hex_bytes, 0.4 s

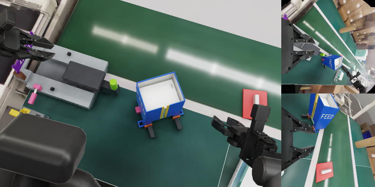R 291 1061 279, -25 75 61, 95 32 -1, 54. L -294 896 469, 73 67 13, 19 -1 -98, 29. Camera 1200, 0 94 34, 100 0 0

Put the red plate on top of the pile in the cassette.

8ABA478267128797A880D800800800800800800BAA
